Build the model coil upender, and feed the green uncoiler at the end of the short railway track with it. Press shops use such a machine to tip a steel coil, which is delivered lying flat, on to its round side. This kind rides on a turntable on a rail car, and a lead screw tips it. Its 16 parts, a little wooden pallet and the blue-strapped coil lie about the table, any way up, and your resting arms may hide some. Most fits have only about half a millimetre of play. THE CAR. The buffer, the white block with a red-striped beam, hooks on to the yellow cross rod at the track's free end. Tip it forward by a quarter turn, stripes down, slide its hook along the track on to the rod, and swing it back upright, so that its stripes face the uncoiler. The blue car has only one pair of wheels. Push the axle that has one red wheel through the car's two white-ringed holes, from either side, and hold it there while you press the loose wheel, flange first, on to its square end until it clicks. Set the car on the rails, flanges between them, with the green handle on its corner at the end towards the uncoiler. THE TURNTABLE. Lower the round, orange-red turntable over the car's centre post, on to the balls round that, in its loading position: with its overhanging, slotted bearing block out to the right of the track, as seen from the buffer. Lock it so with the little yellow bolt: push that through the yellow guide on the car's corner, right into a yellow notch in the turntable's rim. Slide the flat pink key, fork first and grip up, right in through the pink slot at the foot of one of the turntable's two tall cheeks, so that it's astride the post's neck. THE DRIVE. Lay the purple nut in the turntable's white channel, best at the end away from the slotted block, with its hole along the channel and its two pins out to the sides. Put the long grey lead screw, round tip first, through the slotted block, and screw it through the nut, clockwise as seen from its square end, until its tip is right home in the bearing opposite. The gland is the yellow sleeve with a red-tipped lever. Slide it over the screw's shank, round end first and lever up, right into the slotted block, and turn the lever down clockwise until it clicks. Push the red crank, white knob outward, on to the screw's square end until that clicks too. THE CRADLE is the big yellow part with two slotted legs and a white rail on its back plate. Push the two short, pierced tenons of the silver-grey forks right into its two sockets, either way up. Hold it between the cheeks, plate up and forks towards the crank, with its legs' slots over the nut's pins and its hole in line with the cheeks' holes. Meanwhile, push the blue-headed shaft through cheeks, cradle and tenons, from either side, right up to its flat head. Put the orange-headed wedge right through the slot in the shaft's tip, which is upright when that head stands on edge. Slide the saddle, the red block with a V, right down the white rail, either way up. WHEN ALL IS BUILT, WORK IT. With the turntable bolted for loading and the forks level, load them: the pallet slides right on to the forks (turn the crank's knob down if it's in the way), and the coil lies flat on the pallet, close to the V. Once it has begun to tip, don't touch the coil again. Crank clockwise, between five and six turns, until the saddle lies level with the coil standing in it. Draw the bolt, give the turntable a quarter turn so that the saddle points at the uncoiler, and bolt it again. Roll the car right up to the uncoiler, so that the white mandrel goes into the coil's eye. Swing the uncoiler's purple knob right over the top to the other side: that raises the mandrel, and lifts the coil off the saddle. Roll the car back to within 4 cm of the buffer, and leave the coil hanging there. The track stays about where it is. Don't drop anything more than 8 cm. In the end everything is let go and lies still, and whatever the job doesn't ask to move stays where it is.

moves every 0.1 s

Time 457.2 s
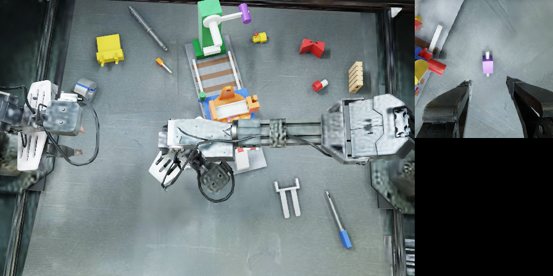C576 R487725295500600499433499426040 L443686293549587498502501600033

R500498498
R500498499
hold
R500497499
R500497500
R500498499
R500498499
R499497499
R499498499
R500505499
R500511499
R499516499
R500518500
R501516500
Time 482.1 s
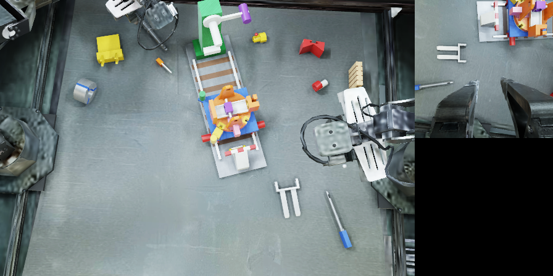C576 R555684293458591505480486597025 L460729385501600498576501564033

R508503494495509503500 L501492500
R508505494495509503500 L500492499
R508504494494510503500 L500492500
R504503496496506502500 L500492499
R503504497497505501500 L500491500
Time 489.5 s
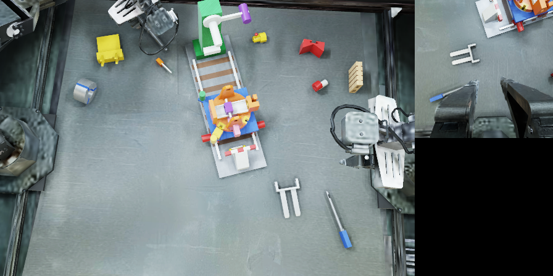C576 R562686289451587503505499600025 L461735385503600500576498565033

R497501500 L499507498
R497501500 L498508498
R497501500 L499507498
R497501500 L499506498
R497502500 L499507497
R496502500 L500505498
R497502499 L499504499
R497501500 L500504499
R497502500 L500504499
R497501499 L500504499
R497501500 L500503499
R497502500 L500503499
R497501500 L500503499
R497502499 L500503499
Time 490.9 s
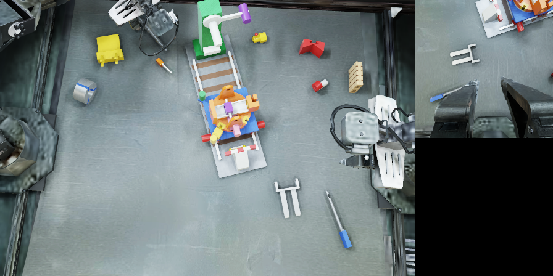C576 R562686289451587503505499600025 L460736385502600499576499565033

R497501500 L500503499
R497502500 L500502499
R497501500
R497501500
R497502500
R497502500
R497502500
R497501500
R497502499
R497501500
R497502500 L500500501
R496502499 L500500502
R497502500 L499500502
R497502500 L499499503
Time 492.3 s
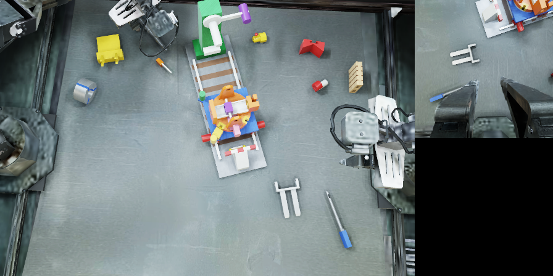C576 R562686289451587503505499600025 L460737385502600499576499565033

R497502500 L501499501
R497501500 L501498500
R497501500
R497502499
R497501500
R497502500
R497502500
R497501500
R497501500
R497502500
R497501500
R497502500
R497501500
R497501500
R497501500
R497501500
R497501500
R497501500
R497501500
R497501500
R497501500
R497501500
R497502499
R497502500
R497501499
R497502500
R497502500
R497502500 L500501500500500500467
R497501499 L500501500500500500467
R497501500 L501499500500500500480
R497501500 L501499500500500500487
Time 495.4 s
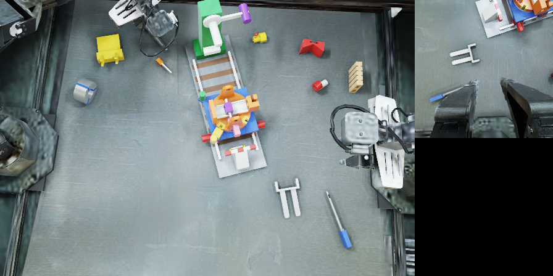C576 R562686289451587503505499600025 L460737385502600499576499565014

R497502500 L500501500500500500487
R497501500 L500501500500500500487
R497501499
R497501500
R498502500
R497501499
R497501499
R497501500
R497501500
R498502500
R497501499
R497501499
R498501500
R498501499
R498501500
R498501500
R497501500
R497501500
R498501500
R498501500
R497501499
R497501499
R497501500
R498501500
R497501500
R497501500
R497501500
R487505490495502502500 L501484500
R477509480489504505500 L502469500
R481508482491502504500 L503471501
R481508482491503504500 L506466500503502499490
R480508480489504504500 L507461498504504499490
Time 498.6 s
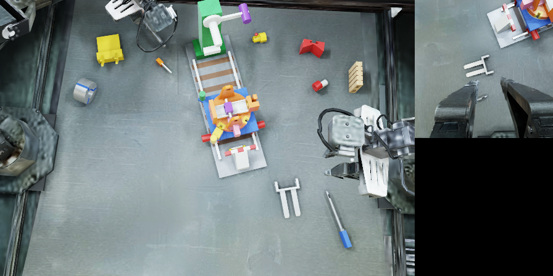C576 R555688283446584495510512599025 L460729383501600498577501563014

R480508480489504504500 L508460497504504498490
R481508482488505504500 L508459496504505498490
R480508482488506505500 L507458494504506498490
R480507481487506505500 L508456492505507498490
R481507481488506504500 L509456489505508498490
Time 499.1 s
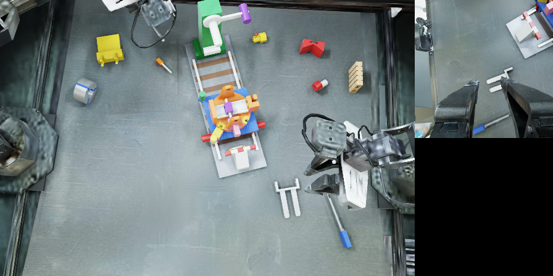C576 R546691276439578486517531594025 L462713380502600502582497557014

R481507483487507504500 L509456487506509498490
R482506484488506504500 L508458487506509498490
R481506485487508504500 L510462482506507497490
R480508485485510504500 L513465477505506497490
R485506489489508503500 L510475482504504498490
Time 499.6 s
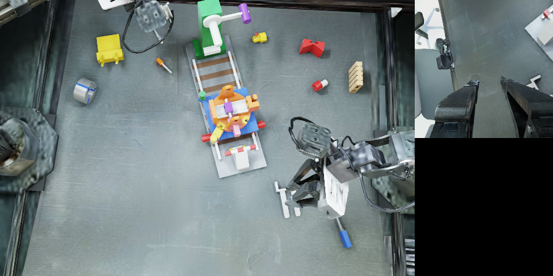C576 R538694270432570479526550583025 L466698371505599509588491547014

R486506491490508503500 L514488478503500498490
R484506491489509504500 L518497473503497498490
R487506493490508503500 L517501475502498499490
R488504494491508503500 L518507472501498499490
R488505496491509503500 L517512471501495498490
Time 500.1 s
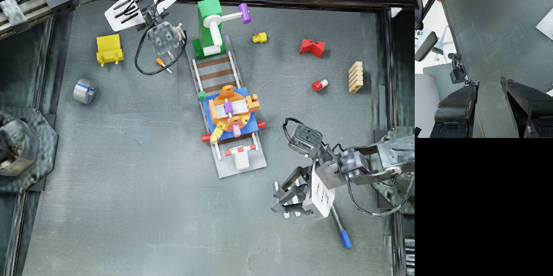C576 R532697267426564479535563569025 L472697360507599511585488551014

R488506496491509503500 L517514469501495498490
R489507498491510503500 L518514466501496497490
R489507499490510503500 L516515465501495498490
R490507500491510503500 L515514466501495498490
R490507502492510503500 L514514464501496497490
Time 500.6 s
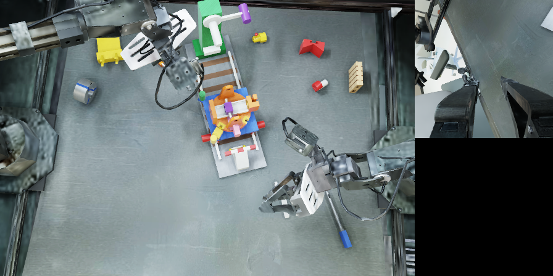C576 R527700267420558482542574553025 L479704345509599513580485558014

R491507503492511503500 L512514464501496497490
R492508504492511503500 L511514465500495497490
R492508506492512504500 L510514463500495497490
R493507507493512504500 L508514463500495497490
R494508508494512503500 L507514462500496497490
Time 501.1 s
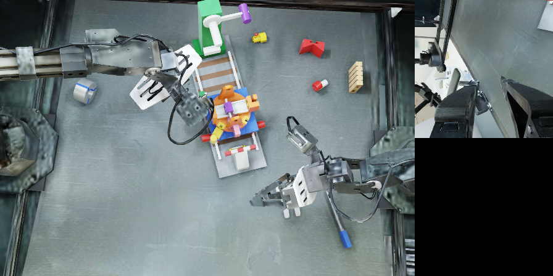C576 R523703270415552491547582534025 L483710328512598513574483564014

R495508509494512503500 L505514463500496497490
R496508511494512504500 L504514462500496496490
R497508512494512504500 L503513462500496496490
R498508513496512504500 L501514462499496496490
R500509514496512504500 L499514461499496496490
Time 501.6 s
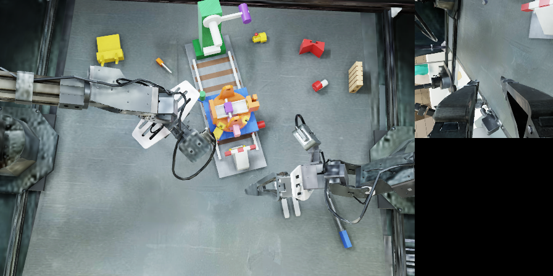C576 R521707276412548504548586516025 L484716312515598513568480570014

R501508515496512504500 L499513464499497496490
R500508518497513505500 L501514463497496495490
R499509520497514505500 L505515464496494493490
R499507514499510504500 L504511475497495495490
R494508513500508503500 L513509482495495493490
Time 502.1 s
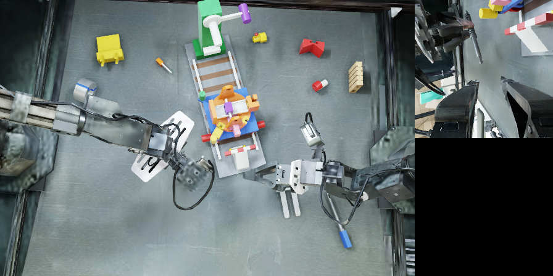C576 R521711283412543519544590502025 L485721297523597509561478576014

R491510514500507503500 L520509487493492491490
R492506510500504502500 L516509492495493493490
R494500506 L517508496495494494490
R496496502 L518507499495494494490
R497496500 L521505500495494493490
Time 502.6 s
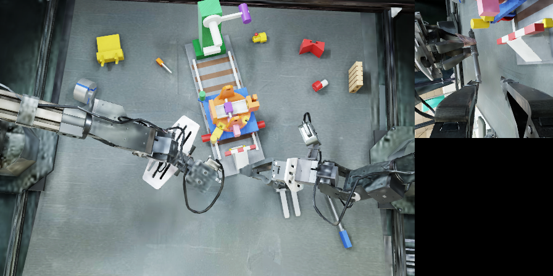C576 R519714286412542523543590499025 L491723293532595503552479583014

R497495500 L519503503496494494490
R497495500 L518501503496495495490
R497496501 L516501503497495495490
R497496500 L515501504497496496490
R497495501 L514501503497496496490
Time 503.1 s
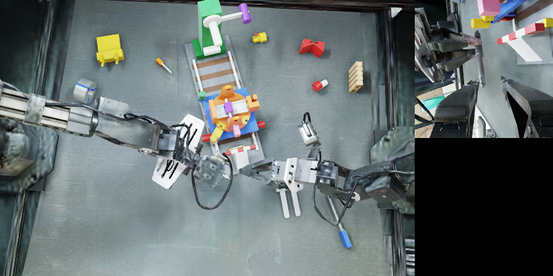C576 R519714286412542523543590499025 L496723293537593501546481587014

R497496501 L514500503497496496490
R497496501 L515499503498496495490
R498496501 L512500503498497496490
R498496501 L509500504499498497490
R497496501 L507501504
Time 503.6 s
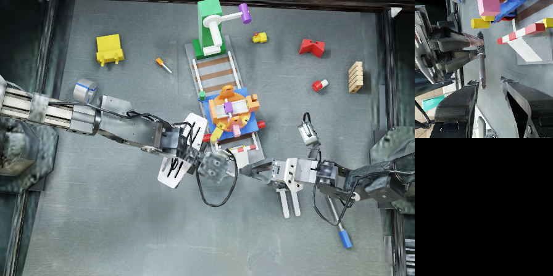C576 R519714286412542523543590499025 L499723293541591499542482589014

R497496501 L505501503
R498497501 L505501504
R498496501 L505501504
R497496501 L505500504
R498496501 L505501503
R498496501 L505501503
R497496501 L505501503
R498496501 L505500503
R497496500 L505500503
R498496501 L504500503
R498496501 L504500503
R498496501 L504500502
R498496501 L504499502
R497496501 L503500502
R498496501 L503500502
R498496500 L503500502
R498496501 L503500502
R498496501 L503500502
R497495501 L503500502
R498496501 L502501502
R498496501 L503500501
R498496500 L502501502
R498496501 L503499502
R497496501 L502500502
R498496501 L502500502
R497495501 L502501502
R497495501 L502500502
R498496501 L501500502
R498496501 L502499502
R497495501 L502500502
R497496501 L502499502
R498495501 L502500502
R498496501 L501500502
R497495501 L502500502
R497495501 L502500502
R498496501 L502500502
R498496501 L501501502
R498496501 L502500502
R498496501 L501500502
R497495501 L501500502
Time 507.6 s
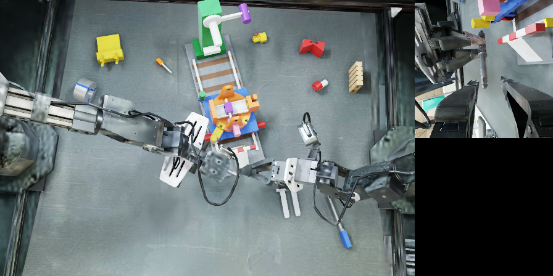C576 R519714286412542523543590499025 L500723294542591499542482589014

R498497500 L501500502
R499497501
R499497500
R499497500
R499497500
R499497500
R499498501
R499498500
R499497500
R499498500
R494499501
R488501502
R485504502501500500500
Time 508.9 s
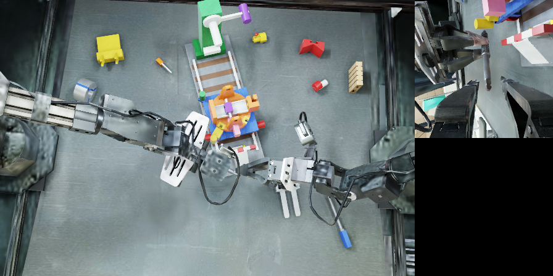C576 R517714287412541523542591500025 L500723294542591500541481589014

R484505502
R489503501
R491503502
R491503502
R491504502
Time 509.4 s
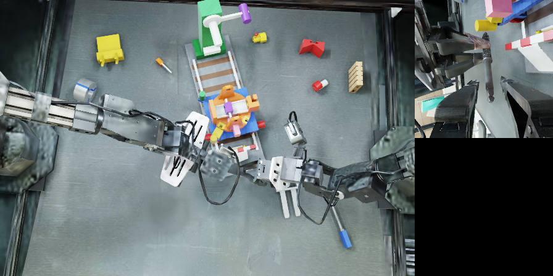C576 R512716287412541523543590501025 L501723294542591500541481589014

R492505502
R492503502
R491503502
R492502502
R495501501
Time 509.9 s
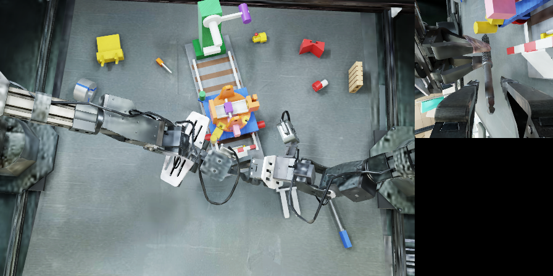C576 R509718288412541523543590501025 L501723294542591500541481589014

R497500501
hold
hold
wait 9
R500499500500500500475
R500499500500500500475
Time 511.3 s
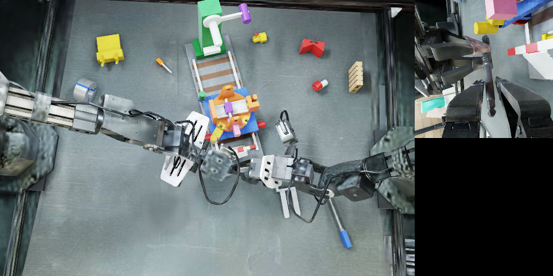C576 R508718288412541523543590500011 L501723294542591500541481589014

R500500500501500500488
R501500500501500500491
R501500500500500500491
R501500500501500499491
hold
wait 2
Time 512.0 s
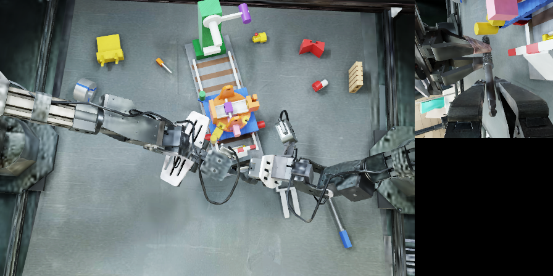C576 R508718289412542523543590501010 L501723294542591500541481589014

hold
L500500499500500500514
L500500499500500500514
L500500500500500500512
hold
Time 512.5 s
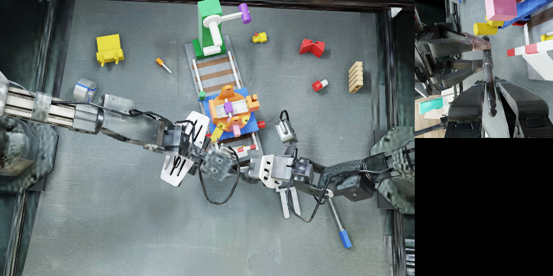C576 R508718289413542524544590501010 L501723294542591500541481589026

hold
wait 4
L495491500
L492482499
L489474498
L488472499
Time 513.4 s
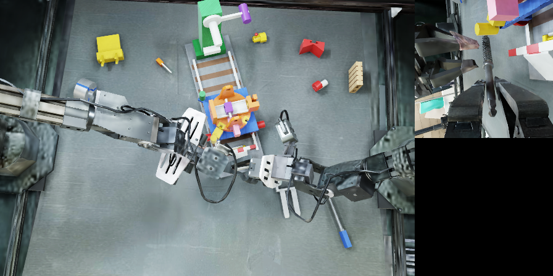C576 R508718289412542524543590501010 L498717295542591500541481589026

L491481499
L495491499
L498498498
L499499498
L498500498
L498499498
L499499498
L499499498
L499499498
L499499498
L499499498
L499499498
L499499498
L498500498
L499500498
L499500498
L499500498
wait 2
L499500498
L499500498
hold
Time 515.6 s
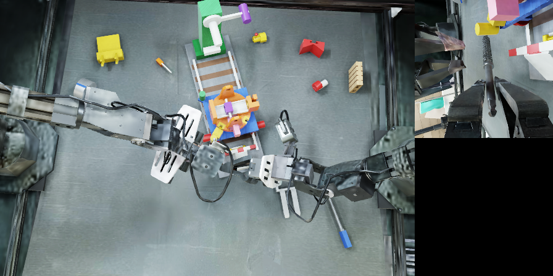C576 R508717289412542524543590501010 L497714294542591500541481589026

hold
hold
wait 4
L500496499497499497500
L499491496495498494500
L502490496492495490500
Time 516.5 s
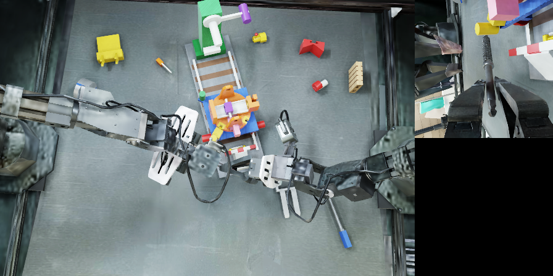C576 R508717289412542524543590501010 L496712292546589496539484591026

L504493497490494488500
L507496501489492485500
L508497505489489484500
L507496511491487484500
L506495514492487484500
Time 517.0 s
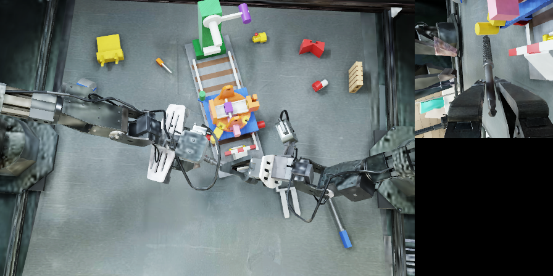C576 R508717289412542523543590501010 L499710292565575491523492597026

L503495520493485484500
L502495525494484484500
L499494529495483485473
L496495532496482486473
L493495536498481487486
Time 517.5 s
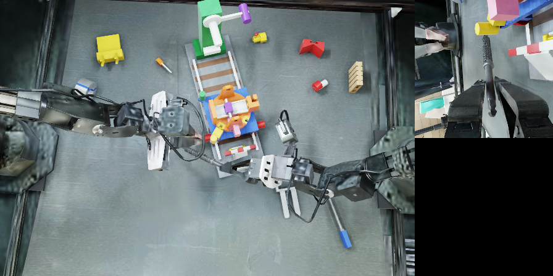C576 R508717289412542523543590501010 L499706302582558502498499600000

L491497538499481488500
R505491494505495504491 L492500537500483490500
R511484488510489507491 L494504535501485492500
R515477482513485509491 L503508528501489495500
R517476480513484510491 L510514522501493498500
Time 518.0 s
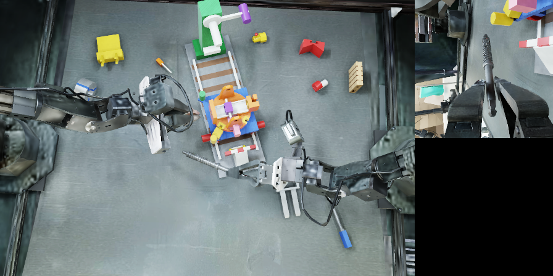C576 R512712284407533516536592516010 L498706314587546520476503597000

R519476479513484510491 L515516515501496500500
R521478477514483510491 L517513512
R523479476513483511491 L513508507
R524479475512483511491 L508504506
R526481475511483511491 L504502505
